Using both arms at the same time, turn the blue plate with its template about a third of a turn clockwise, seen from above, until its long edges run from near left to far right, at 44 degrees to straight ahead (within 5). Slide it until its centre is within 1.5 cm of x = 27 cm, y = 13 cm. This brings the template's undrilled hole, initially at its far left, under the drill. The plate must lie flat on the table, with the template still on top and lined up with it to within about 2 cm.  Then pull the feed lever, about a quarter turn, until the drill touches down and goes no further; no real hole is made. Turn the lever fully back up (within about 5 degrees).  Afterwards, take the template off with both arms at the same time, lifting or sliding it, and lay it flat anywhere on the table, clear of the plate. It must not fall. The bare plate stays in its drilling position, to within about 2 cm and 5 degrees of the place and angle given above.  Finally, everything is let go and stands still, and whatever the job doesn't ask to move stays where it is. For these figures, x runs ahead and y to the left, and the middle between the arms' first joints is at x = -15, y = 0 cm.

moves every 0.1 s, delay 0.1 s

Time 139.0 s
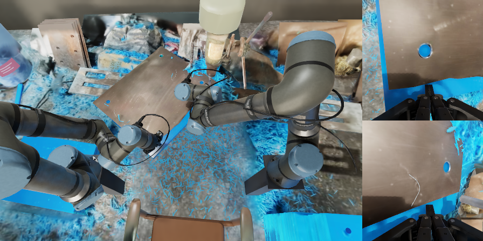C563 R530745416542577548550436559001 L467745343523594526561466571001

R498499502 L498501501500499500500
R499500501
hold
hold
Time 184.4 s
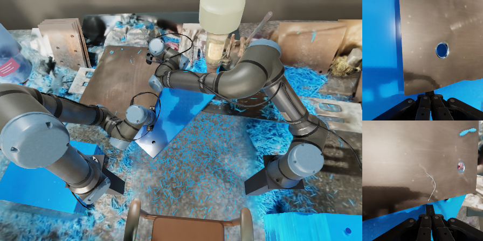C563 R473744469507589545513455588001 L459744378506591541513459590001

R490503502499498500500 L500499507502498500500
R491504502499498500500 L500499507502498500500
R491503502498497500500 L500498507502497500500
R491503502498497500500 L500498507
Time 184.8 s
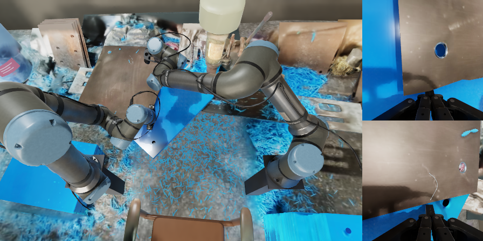C563 R470744470506590544511456589001 L458744380505590542510457590001

R491503502 L499498506501498500500
R493504501 L499499504
R494503500 L500499504
R494503500499498500500 L500499505501499499500
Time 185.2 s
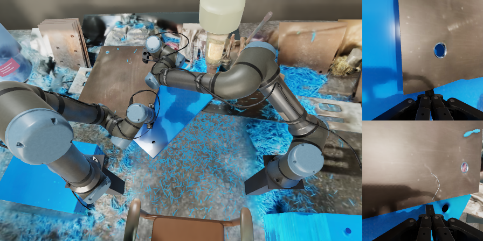C563 R468744471505590543509457590001 L458744382504590543509457590001

R493503500 L500499505
R493503501 L500499504
R494504501 L500500503500499500500
R494504500499499500500 L499500503
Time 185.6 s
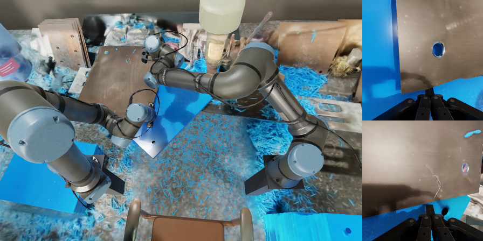C563 R466744471504590543508457590001 L457744383504590544507456589001

R495504499 L499500503501498500500
R495504499 L499499503
R496505500 L500499503
R496505499499499500500 L500499502
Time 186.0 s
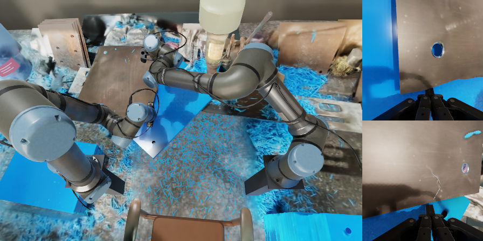C563 R464743471503591542507458590000 L457744384503589545506455589001

R496505499 L500499503
R496505499 L500500502
R496505499499499500500 L500499502501499500500
R497505499 L500499502
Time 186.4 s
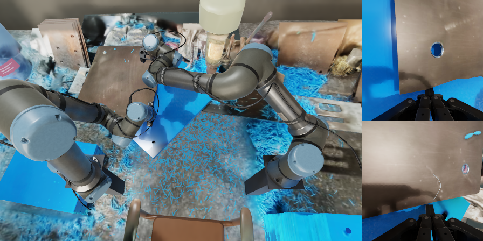C563 R463743472503591542506458591000 L457744385503589545505455589001

R497505499 L500499503
R496505499 L500500503
R496505499499499499500 L500500503
R496505499 L500499502
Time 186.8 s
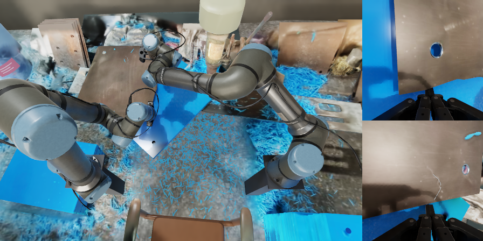C563 R462743472503591542506458591000 L456744386502589546505454589001

R496506499 L500499502501499500500
R497506498
R498506498
R499506498
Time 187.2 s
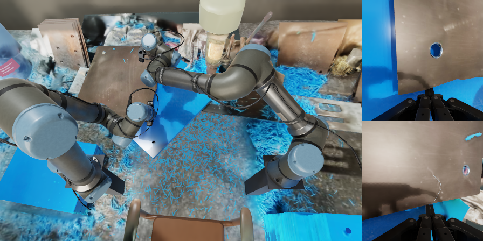C563 R462743472503591541505458591000 L456744386502589546504454589001

R500506498
R500506498
R500506498
R500506498
R500506498
R500506498
R500506498
R500506498
R500506498
R500506498
R500506498
R500499498
R501493498
R504489509501500501500
R504485522504500503500
R506489539508501504500
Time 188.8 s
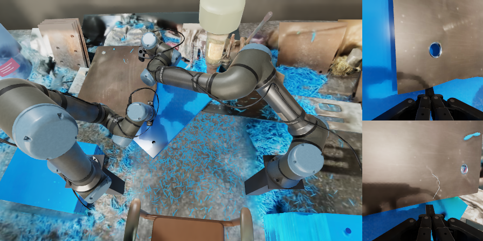C563 R463740474502591542505457590001 L456744386502589546504454588001

R507494546510501505500
R509501551510502505500
R509502551510502505500
R508502551510502504500
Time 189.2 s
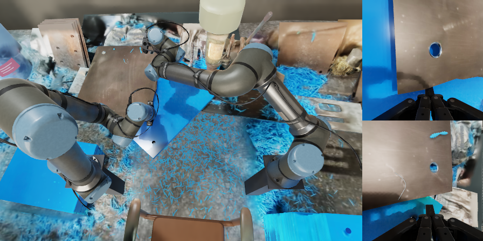C563 R465738492497584553510447584001 L456744386502589546504454588001

R508503550510501504500
R506507543508501504500
R505510535507501503500
R501516519504501502500
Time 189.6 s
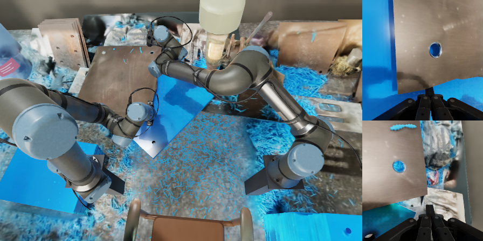C563 R468739508494578563515439578001 L456744386502589546504454588001

R499519508
R498518501
R499513500
R499511500
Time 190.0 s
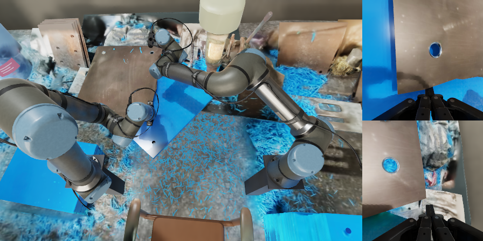C563 R468744510494577564515437576001 L456744386502589546504454588001

R499511500
R499510500
R499505500
R499503500
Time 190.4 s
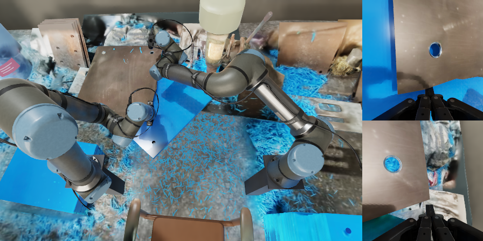C563 R468746510494577564515437576001 L456744386502589546504454588001

R499503499
R500503499
R500503499
R499503500
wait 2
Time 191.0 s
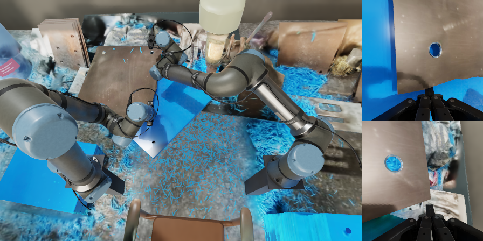C563 R467746510493577564515437576001 L456744386502589546504454588001

R500503500
R500503500
R500502500
hold
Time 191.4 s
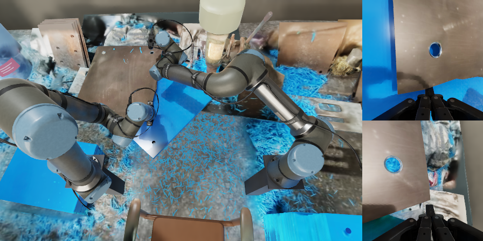C563 R467746510493577564515437577001 L456744386502589546504454588001

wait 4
R499501499
R498502499
R498503499
R497502499
R497502499
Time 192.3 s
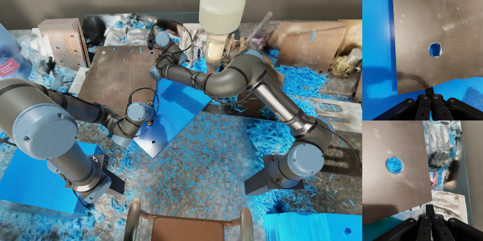C563 R467747510493577564515438577001 L456744386502589546504454588001

R497501500
R498501500
R498501500
R497501498 L500500500499501500500
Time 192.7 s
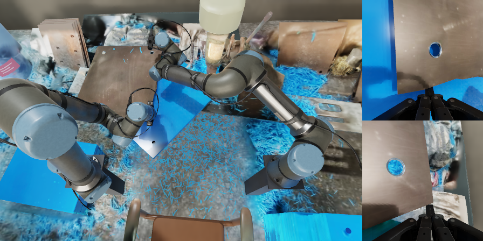C563 R466748510493577564515438577001 L456744386502589546504454588001

R496500497 L500500501499503500500
R496500496
R496500495 L499499502
R495500495500499500500
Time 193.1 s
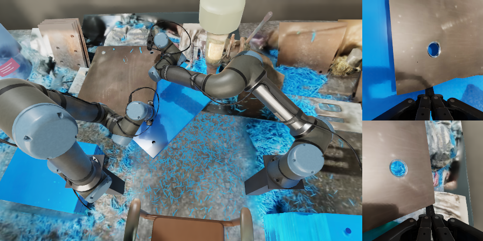C563 R465748509494577564515438577001 L456744387503589546506454589001

R495499495 L498500501
R495497496 L498500501500499500500
R494497495500499501500 L498500501
R494496494 L498500501
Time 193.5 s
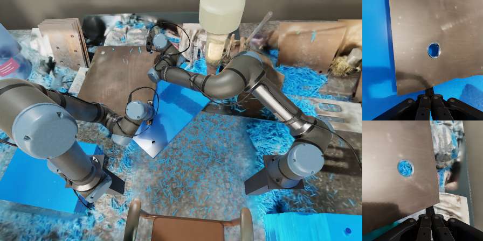C563 R464749508493577564514438577001 L456744387503589546506454589001

R493495493 L498500502501499500500
R493495493501499501500 L498500502
R493495494 L497500502
R493495494501499501500 L497501501500499500500
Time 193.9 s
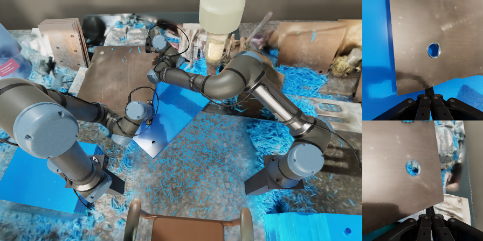C563 R462749505492577564514438577001 L456743388503589546505453588001

R492495493500499501500 L497501502
R492496493 L498500502501498500500
R492496493500498502500 L497500502
R492496493 L497500502
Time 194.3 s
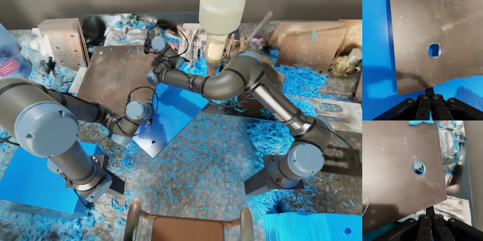C563 R460749503491577563514438577001 L455743388502588547503453588001

R493495492 L497500501
R492495492 L497501501501499500500
R493495493 L497501501
R492496493501499501500 L497500502
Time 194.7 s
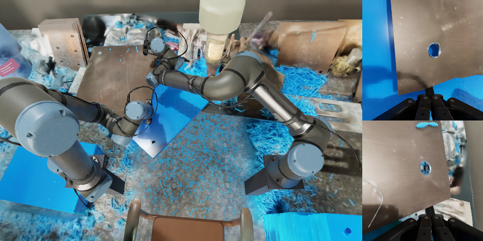C563 R458749501490577563513438577001 L454743389502588548503452588001

R493496493 L497500501500499500500
R492496493501498501500 L496500501
R492496493 L496501501
R492496493500499502500 L496500502501499500500
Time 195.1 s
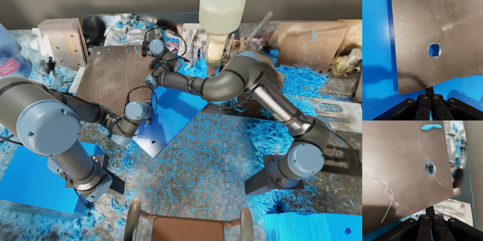C563 R456749498488576564512438577001 L453744389501588548502452588001

R493496492 L497500502
R493496492 L496500501
R492496492500498501500 L496501501500499500500
R492496493 L496500501
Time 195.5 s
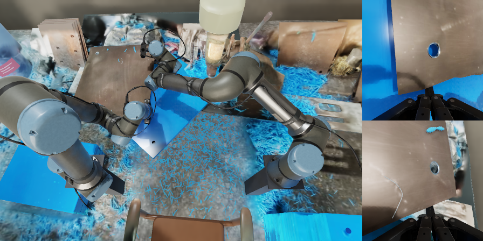C563 R454749496487576563513438578001 L452744390501587549501451587001

R492496493 L496500501
R492496492499499501500 L496500501500499500500
R493496493 L496500501
R493496493 L496500501500498500500
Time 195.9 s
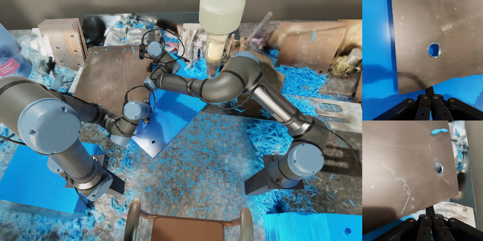C563 R452749494486577562512439578001 L451744390500587549500451587001

R492496493500499501500 L495500501
R492496492 L496500501
R492496492499498502500 L495500501
R492496493 L495500501
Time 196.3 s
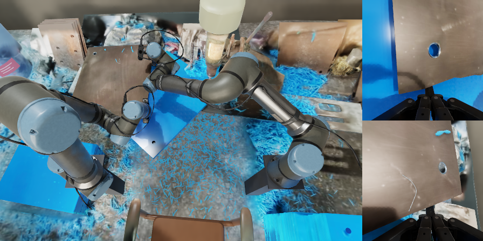C563 R450749491485577561511440579001 L450744391500587549499451587001

R492496493 L495500501
R491496494499499501500 L495500501500499500500
R491496494499499502500 L495500500
R490496495499499503500 L494500501
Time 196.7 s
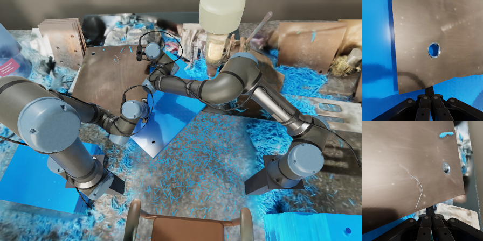C563 R447749489483578560511441580001 L448744391499587549499451587001

R491498494499499503500 L494500501500499500500
R491498494499499503500 L494499502
R491498494499499503500 L494499501
R491498494 L493500501
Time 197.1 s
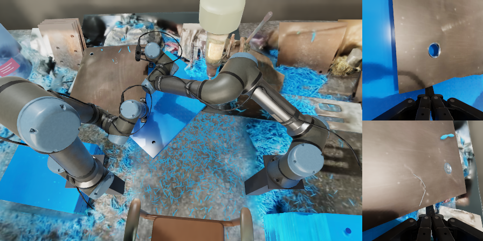C563 R444749488479578559512443581001 L446743392499587549498451587001

R491499494500499502500 L493500501
R491499495500499503500 L493500501500499500500
R490499497500499504500 L493500501
R491501498500500503500 L492500501
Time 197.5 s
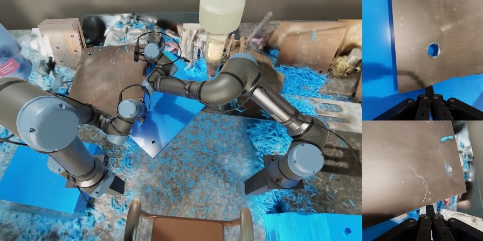C563 R442749486476578558513443581001 L444744392499587549497451587001

R490501499500500503500 L491500501
R490500500500500503500 L491500500
R490499499500500504500 L491500500
R491499499500500503500 L491499500
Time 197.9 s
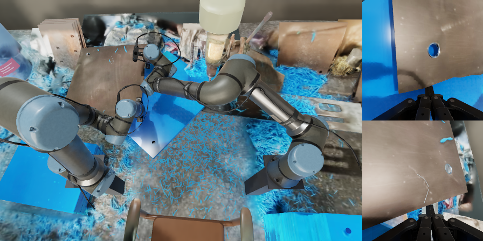C563 R439749486474577558515444581001 L441744392499587549497451587001

R491499499500500503500 L490499500
R492500499500500503500 L490500499
R492500498500501503500 L491500499
R493499498500501503500 L491500499500501500500
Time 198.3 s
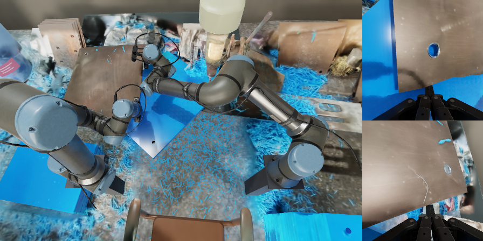C563 R436749486471576558518445581001 L438744392499587549497451587001

R492500498500501503500 L491500499
R493500498500501503500 L490500498499501500500
R493500498500501504500 L491500498498501500500
R494499498500501503500 L491500498497501500500
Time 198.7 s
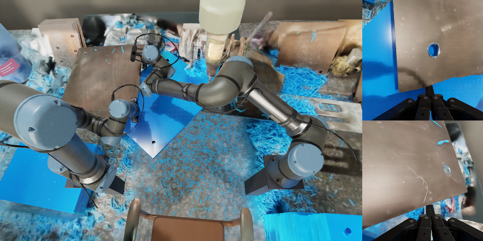C563 R434749485470575558521446581001 L435743391499588548498452588001

R494499498500500503500 L491501498496501500500
R494500497500501503500 L491500497496501500500
R494500497500501503500 L491500497496501500500
R496500498 L494500498
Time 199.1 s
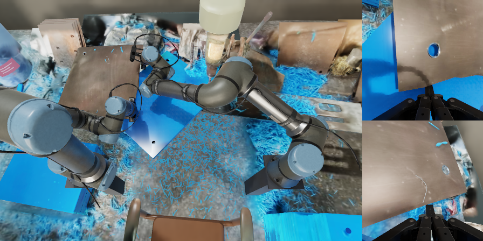C563 R432749485467574559524447581001 L432743391500590543500457590001

R497501498500500501500 L495501498498501500500
R496500499500501502500 L495501498498501500500
R496500498 L493501498497501500500
R496500498 L494500498
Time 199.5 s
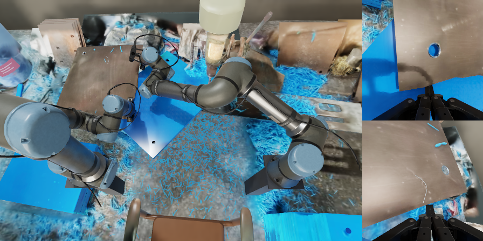C563 R431750484467574559526447581001 L430744390501591541501459591001

R497499498500500502500 L494500498498500501500
R497499498 L495500498498500501500
R497499498 L495501499
R498499499500501501500 L496500500498501500500
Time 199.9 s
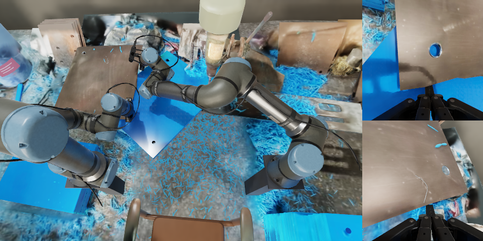C563 R430750484465573559527448581001 L428744390500592538501462592001

R498499499 L497500499
R498499498 L497500499
R498499498 L497499500
R498499498 L496500499499500500500
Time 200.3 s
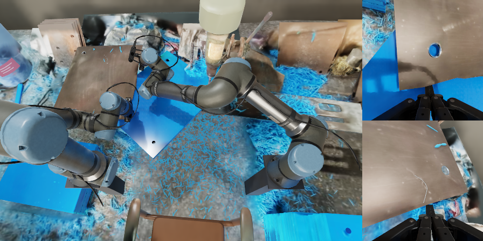C563 R430750484465573559528448581001 L427744389501593537502463593001

R498499499501501501500 L497500498
R498499499 L497501498498501500500
R498500499 L497500499
R498501498 L496500499
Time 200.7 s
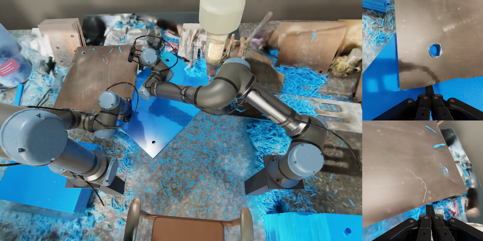C563 R429749483465572560529448580001 L426744389501593536503464593001

R499501499 L497500500499500500500
R499500499 L497501499
R499500499 L497500499
L497499500
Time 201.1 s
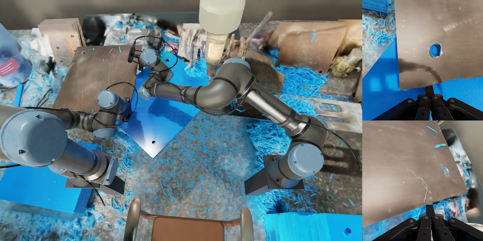C563 R429749483465572560529448580001 L425744389501594535503465594001

L498500499
hold
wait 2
R499500500500501500500 L498501498498501500500
R498500499 L497501498497501500500
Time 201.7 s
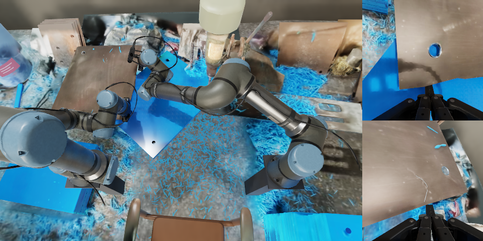C563 R429749483465572560529448580001 L425744389501594534503466594001

R498500499 L496501498496501500500
R499499498499501500500 L496499500
R499499498 L496499500
R499499498 L496499500499501500500
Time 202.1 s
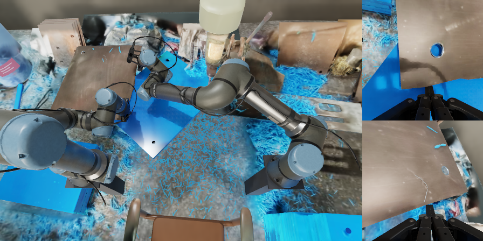C563 R428750482466573560530448580001 L424744388502595531504469595001

R498498499501501501500 L495501498
R498498499 L494501498498501500500
R497498498 L494501499498501500500
R497500498499501500500 L494501498497501500500
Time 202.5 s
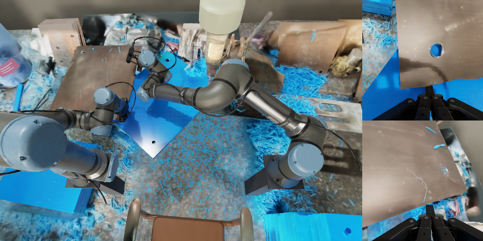C563 R427749482466572561532448579001 L422744387502596529505471596001

R497500497 L493500498498501501500
R497500497500502500500 L492499499498501501500
R498501497 L492499499498502500500
R498501497 L492500498497502500500
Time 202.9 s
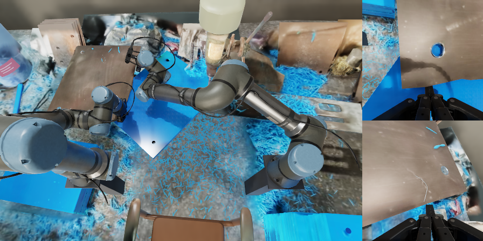C563 R426749480467572561533448579001 L419745386502597526507474596001

R498502497500501500500 L492499498498502500500
R498501496500502500500 L492500497497501501500
R498501496 L492499498498501500500
R498501496499502500500 L492500497497502500500
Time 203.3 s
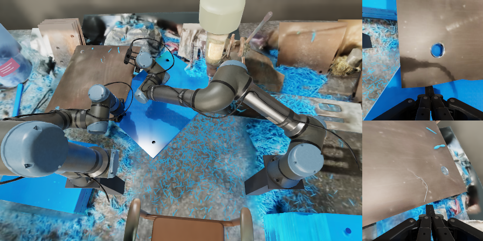C563 R425749479468572562535448578001 L416745385502598522509478597001

R498501497 L492499498
R498500497 L492500497497502500500
R498501497499501500500 L492500497
R498501496 L492500497497502501500
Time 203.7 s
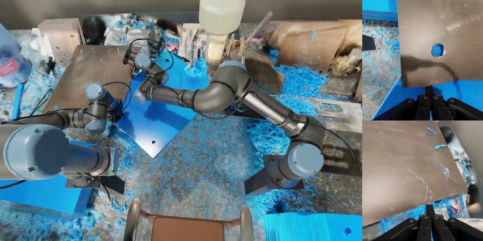C563 R425749478469572562536449578001 L414745384503598520511480597001

R498500496499502500500 L492499497498502501500
R498501496 L492500497497502501500
R499500496499502500500 L491499498497501500500
R499500496 L492500497496501500500
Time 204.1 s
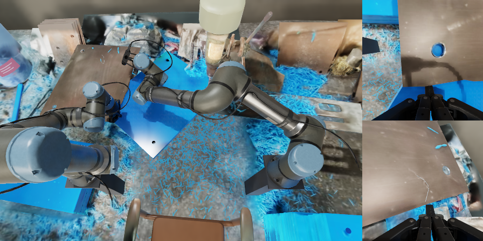C563 R424749477470573561537450578001 L411745383502599516513484598001

R499500496499502501500 L492499498497502500500
R498498496 L492499497497502501500
R498497496 L492499498497502501500
R498497496499501500500 L491499498496502501500
